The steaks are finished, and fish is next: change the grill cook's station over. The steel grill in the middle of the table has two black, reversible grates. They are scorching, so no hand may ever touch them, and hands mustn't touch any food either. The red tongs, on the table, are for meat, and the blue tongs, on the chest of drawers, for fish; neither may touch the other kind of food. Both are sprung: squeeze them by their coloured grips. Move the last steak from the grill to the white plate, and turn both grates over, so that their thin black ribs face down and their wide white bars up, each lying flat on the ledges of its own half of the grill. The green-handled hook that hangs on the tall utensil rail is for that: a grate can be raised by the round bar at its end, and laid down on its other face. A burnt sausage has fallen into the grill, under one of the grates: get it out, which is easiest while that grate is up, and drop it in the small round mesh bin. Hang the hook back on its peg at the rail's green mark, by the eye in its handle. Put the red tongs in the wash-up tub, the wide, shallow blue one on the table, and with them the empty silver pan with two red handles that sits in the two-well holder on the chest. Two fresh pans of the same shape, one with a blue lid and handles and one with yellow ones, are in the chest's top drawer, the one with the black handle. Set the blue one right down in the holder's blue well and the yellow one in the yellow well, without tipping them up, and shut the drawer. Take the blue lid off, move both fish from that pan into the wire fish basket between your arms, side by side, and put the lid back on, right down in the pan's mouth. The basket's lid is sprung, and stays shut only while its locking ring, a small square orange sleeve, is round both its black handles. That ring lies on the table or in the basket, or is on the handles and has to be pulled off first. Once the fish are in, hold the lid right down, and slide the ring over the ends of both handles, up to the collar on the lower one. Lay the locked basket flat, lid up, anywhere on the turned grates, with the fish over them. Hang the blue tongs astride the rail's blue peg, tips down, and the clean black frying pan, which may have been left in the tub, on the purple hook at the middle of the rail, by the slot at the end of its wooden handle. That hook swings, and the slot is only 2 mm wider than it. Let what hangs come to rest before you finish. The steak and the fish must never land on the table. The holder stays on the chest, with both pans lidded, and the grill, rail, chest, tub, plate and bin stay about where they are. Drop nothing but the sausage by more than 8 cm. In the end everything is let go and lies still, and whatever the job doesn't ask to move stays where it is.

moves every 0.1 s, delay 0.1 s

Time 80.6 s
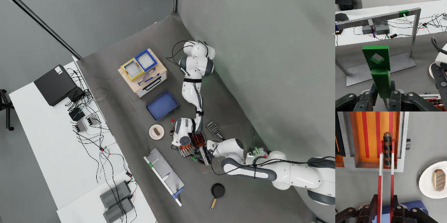C580 R514830271486595527410499457026e543729365 L542791215431566470462502593020e688702200

R518465527501503497490
R523474538502504497490
R527480547502505497490
R524485540502505497490
R524486541501506497490
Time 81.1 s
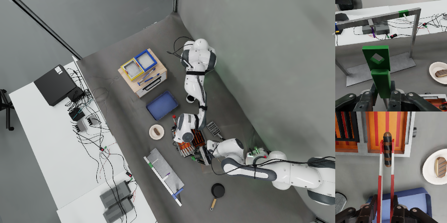C580 R518822281486594530409500458026e546722373 L542791215431566470462502593020e688702200

R525486541500507497490
R527485545500508497490
R523486536499507498490
R523485537499506498490
R524485539499507498490
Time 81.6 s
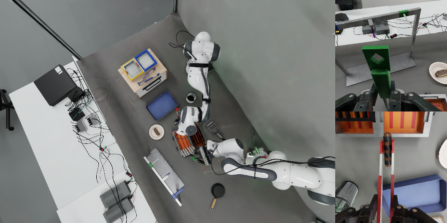C580 R524819295487593534408501461026e549714383 L542791215431566470462502593020e688702200

R527486543499507498490
R523487534499507498490
R523488536498507498490
R523488537498507498490
R524489541499507498490
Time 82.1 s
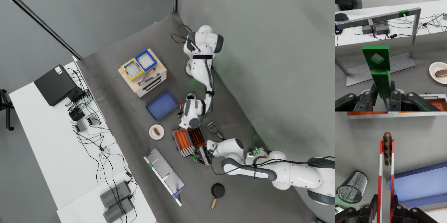C580 R530817308488592536407502464026e553709394 L542791215431566470462502593020e688702200

R525490545499508498490
R526492547498508498490
R524493543498508498490
R523494544498508499490
R523495544497508499490
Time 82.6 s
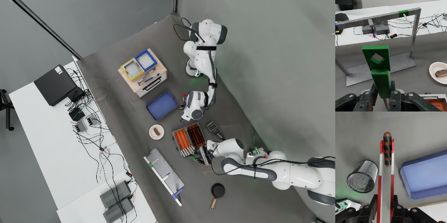C580 R536817325489591540405503469026e557705406 L542791215431566470462502593020e688702200

R522495540497507499490
R523496541497508499490
R523495542497508499490
R522495538497508499490
R523495539497507499490
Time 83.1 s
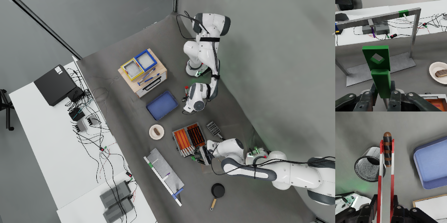C580 R541818341491590542404503473026e562703419 L542791215431566470462502593020e688702200

R523496539497507499490
R523496538497507499490
R521496534497507499490
R520496528496507499490
R519496522496506499490
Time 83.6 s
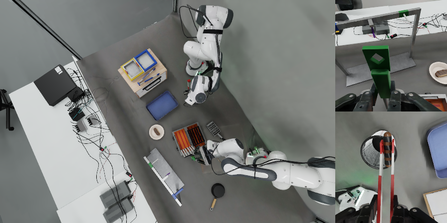C580 R545819355492590543403503477026e567704430 L542791215431566470462502593020e688702200

R517495517496506499490
R516495511497505499490
R514497505497505499490
R513499500497504499490
R513501497496504498490
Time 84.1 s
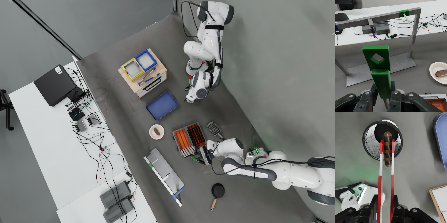C580 R547821362493590544402502479026e569704436 L542791215431566470462502593020e688702200

R512503495496504498490
R512503495496504498490
R511501495497504498490
R511498494497504498490
R511496493497504498490
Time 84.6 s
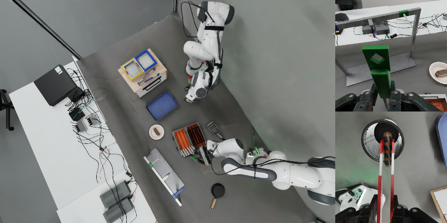C580 R547824362493590543402502479026e569704437 L542791215431566470462502593020e688702200

R511495492497504498490
R511495492497504498490
R511495492497504498490
R511495493497504498490
R511495493497504498490
R509494494498503499490
R507494494498502499490
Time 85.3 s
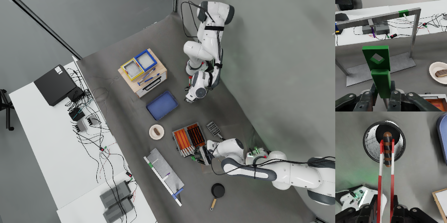C580 R548824362494590542402503480026e569704437 L542791215431566470462502593020e688702200

R507494494
R507494494498502499490
R507494494498502499490
R507494495498502499490
R507494495498502499490
R507494495498502499490
R507494495498502499490
R507494494498502499490
R505494495
R503494496
R502495496
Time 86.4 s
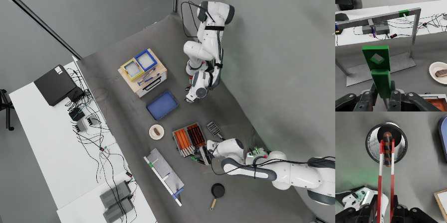C580 R549824361495591542402503481026e569705437 L542791215431566470462502593020e688702200

R502495497
R502495497
R502495497
R502495497
R502495497
R502495497
R502496499
R501498500
hold
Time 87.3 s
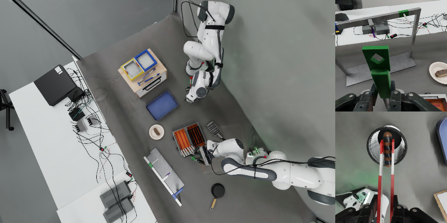C580 R550823360495591540402503482026e569705437 L542791215431566470462502593020e688702200

hold
hold
R501499502501500500514 L496498510500500501490
R501499502501500500508 L493497519499500502490
R501499502501500500508 L489496528499500503490
L485495535499499503490
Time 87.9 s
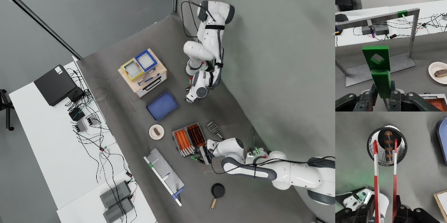C580 R550823360495591540402503482035e569705438 L542790218430564470463503593020e687702200

L481498539
L478502541
L475505543
L474507544
R495489494495504502500 L473507546
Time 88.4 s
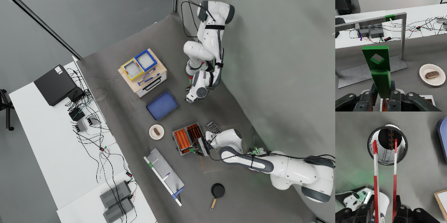C580 R550822361495591541402503482034e570705439 L538789232429563469462503593020e681703202

R490479488491508503500 L473506548
R489478489490507503500 L476504538
R478487484490512503500 L475501538
R468499481490516503500 L474498539
R468507481492515502500 L477496534
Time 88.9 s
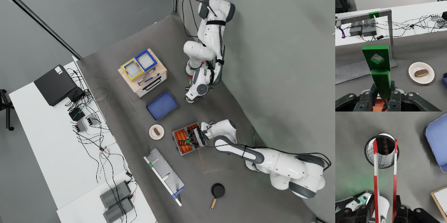C580 R546816356495595532400497493034e571706442 L532792246429564469463503593020e670706205

R464513478492517502500 L476496539
R462517475492518502500 L476496541
R466518476494516502500 L477496536
R464520475494516502500 L477497536
R461521472494518502500 L477497535
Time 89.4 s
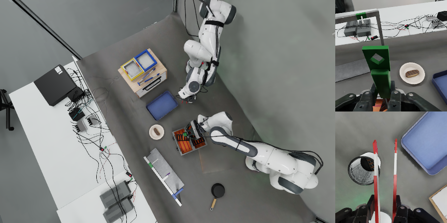C580 R535818348497598521401494515034e572705439 L527792258429564469463503593020e662709208

R465519474495515501500 L480497529
R462519473494516501500 L480496530
R459519471494517502500 L480495531
R464518474494515502500 L482495527
R462519473494516502500 L485495520
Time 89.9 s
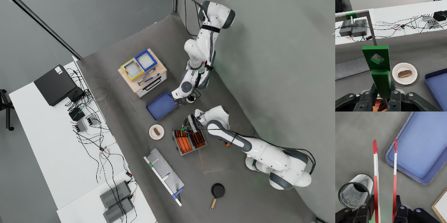C580 R524822339497599511407493536034e569704431 L523793268430564469462503593020e655713211

R459520471494518502500 L487494513
R463518475495515502500 L490494507
R461520473494516502500 L492494504
R458521472493517502500 L493495504
R463520475494515502500 L493495504
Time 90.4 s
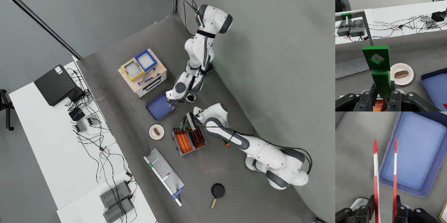C580 R513825330496600502417495556034e564703424 L522792270429564469462503593020e653714213

R460521475494516502500 L493495504
R458522473494517503500 L493495504
R462520476495514503500 L493495504
R460524476495514503500 L494495504
R458528475495515504500 L494496504
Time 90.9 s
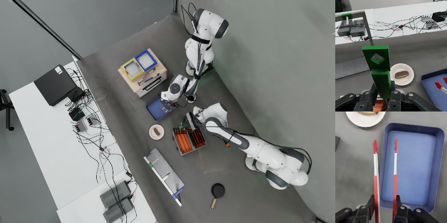C580 R503828322493600493432500573034e558703416 L521792270430564469462503592020e653715213

R465525481497511503500 L495495502
R468532484498509503500 L496495501
R469538485498508503500 L497495501
R473547488498507504500 L497495501
R477555491499504503500 L497495501
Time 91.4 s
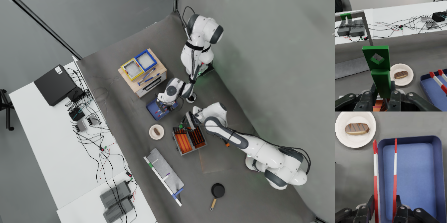C580 R494835315489599488444504583034e550705407 L521792271430564469461503592020e652715213

R483559495 L497495501
R487556497 L498495501
R489549498 L498495501
R490537498 L498495501
R491531499 L498495501
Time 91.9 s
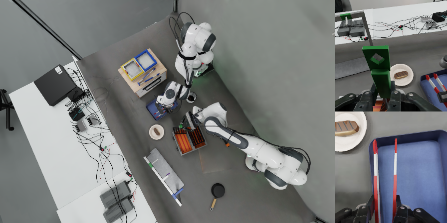C580 R492850314488599488447504585034e542709399 L521792271430564469461503592020e652715213

R492527499 L498496501
R493526499 L498496501
R495526499 L499497500
R495523499 L499497500
R496522500 L499498500
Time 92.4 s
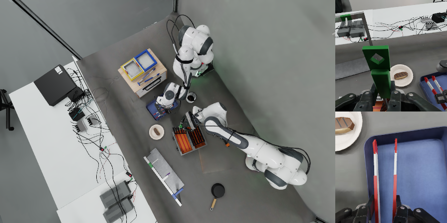C580 R491855314488599488447504585034e538711395 L520792271429563469462503592020e652715213

R495522500 L499498500
R495523500
R495524500 L503505499
R496522500 L504507499
R496519500 L504507499
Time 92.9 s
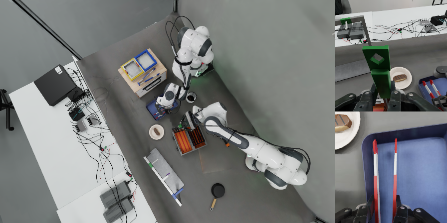C580 R491858314488599488447504585034e537712394 L519789271428562469462502592020e652715213

R496517500501498501513 L504507499
R496515500501498501513 L504507499
R496514501501497501511 L504507498
R496514501501497501500 L504505498
R496515502501497501500 L503503498
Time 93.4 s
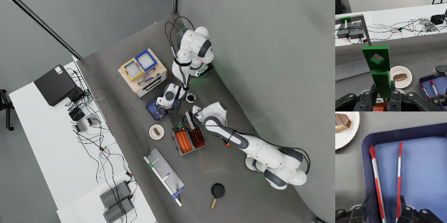C580 R491858313488599488447504585046e537712393 L520791271429563469462502592020e651715213

R496515502501497501500 L502502499
R497515502501497501500 L502501499
R497515502501497501500
R497515502501497501500
R497515502501497501500
R497515502501497501500
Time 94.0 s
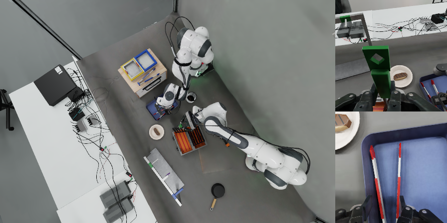C580 R491858314488599488447504585046e536713392 L520791271429563469462503592020e651715213

R497514501
R497511500
R498506499
R499501498
hold
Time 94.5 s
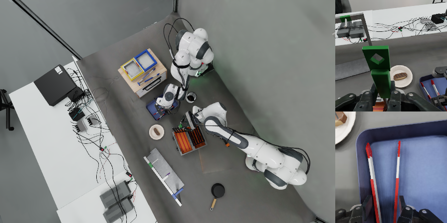C580 R490862314488599489445503584046e534714390 L520791271429563469462502592020e651715213

R500498499
hold
hold
hold
L501499499
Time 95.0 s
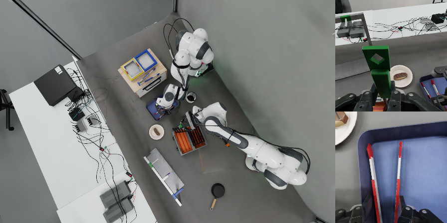C580 R490862314488599489445503584046e534714390 L520792271429563469462502592020e652715213

L501499499
L501499499
L501499499
L501499499
L501499499
L501499499
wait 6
R500491501 L503499490
R500483501 L507498481
